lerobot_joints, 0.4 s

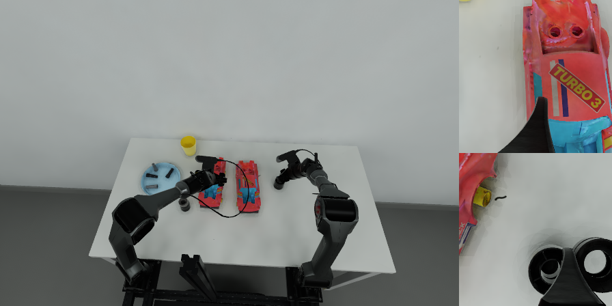R joints 0 110 -66 24 30 -48, 428 -262 70, 41 19 -89, 45 -89 2, 37. L joints -40 105 -69 31 34 -58, 374 68 106, 53 -5 -85, -9 -100 1, 72. Camera -134 -39 1023, 57 3 -82, 5 -100 -1
{"right_j1.pos": -0.4, "right_j2.pos": 109.8, "right_j3.pos": -66.3, "right_j4.pos": 24.1, "right_j5.pos": 30.2, "right_j6.pos": -48.4, "right_grip.pos": 38, "left_j1.pos": -40.3, "left_j2.pos": 104.9, "left_j3.pos": -69.3, "left_j4.pos": 30.5, "left_j5.pos": 34.3, "left_j6.pos": -58.0, "left_grip.pos": 72}

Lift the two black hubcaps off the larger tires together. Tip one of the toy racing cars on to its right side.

{"right_j1.pos": -1.6, "right_j2.pos": 110.9, "right_j3.pos": -67.7, "right_j4.pos": 24.5, "right_j5.pos": 30.4, "right_j6.pos": -50.1, "right_grip.pos": 26, "left_j1.pos": -39.9, "left_j2.pos": 104.9, "left_j3.pos": -70.7, "left_j4.pos": 27.4, "left_j5.pos": 36.1, "left_j6.pos": -54.6, "left_grip.pos": 100}
